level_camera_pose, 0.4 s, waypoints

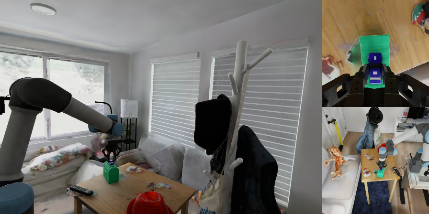R -305 476 1100, 0 100 0, -87 0 -49, 24. Camera 608, 0 10 100, 100 -5 0
R424619525500600500413500451024

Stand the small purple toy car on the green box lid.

R423621525500600500413500451000
